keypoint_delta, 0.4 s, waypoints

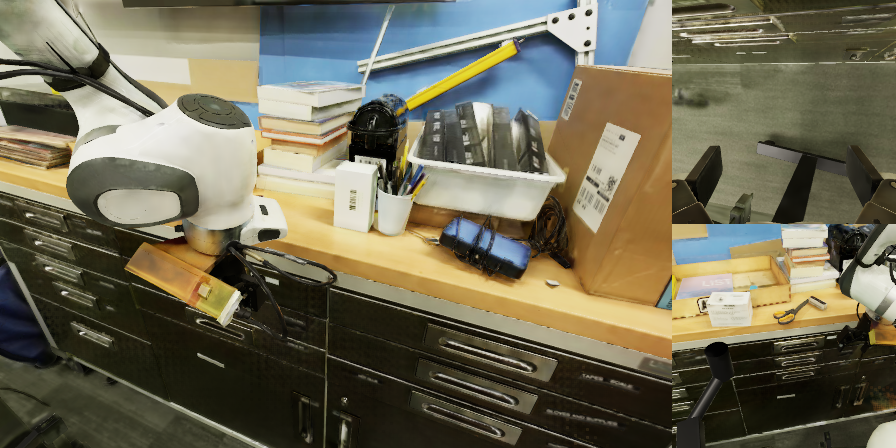R -181 388 431, -18 95 24, 90 26 -34, 89. Camera 329, 2 47 88, 100 -3 0

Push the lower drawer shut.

R492498491503501496494499496
